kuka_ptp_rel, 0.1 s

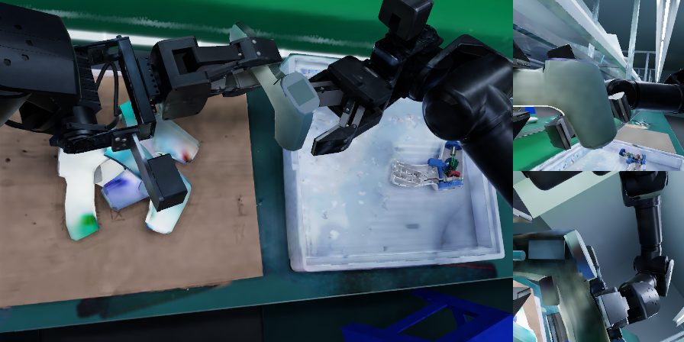R joints -22 -38 40 -94 -47 26 85, 306 -47 201, -49 87 3, 76 44 -48, 61. L joints 113 124 72 -108 -29 -15 31, 371 6 225, 24 -97 4, -10 -6 -99, 42. Camera 154 201 697, 18 -35 -92, -7 -94 34

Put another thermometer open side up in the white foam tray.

R: PTP_REL {A1 0.10, A2 0.04, A3 0.08, A4 -0.32, A5 -0.06, A6 0.09, A7 -0.32}
R: GRIP(61.9)
L: GRIP(0.0)
